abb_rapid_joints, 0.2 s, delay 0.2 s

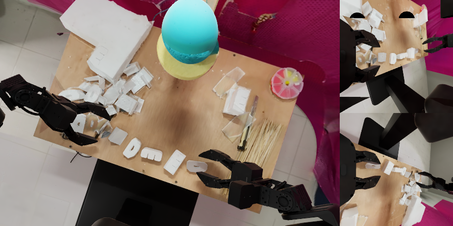R joints 40 -68 -9 -138 -12 16 62, 212 -155 97, -13 63 -76, 98 20 0, 48. L joints 29 80 0 -133 16 16 -57, 213 181 83, -14 -57 -81, -98 21 2, 73. Camera 309 -18 749, 3 2 -100, 32 -95 0
T_ROB_R: MoveAbsJ [39.7,-67.9,-8.8,-138.3,-11.8,16.0,61.7], vmax, fine, tool0;
T_ROB_R: g_MoveTo 47.6;
T_ROB_L: MoveAbsJ [28.5,79.8,-0.4,-133.2,16.1,15.8,-57.1], vmax, fine, tool0;
T_ROB_L: g_MoveTo 72.5;

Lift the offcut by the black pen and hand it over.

T_ROB_L: MoveAbsJ [14.6,75.7,-12.2,-134.1,10.6,23.4,-64.3], vmax, fine, tool0;
T_ROB_L: g_MoveTo 72.1;
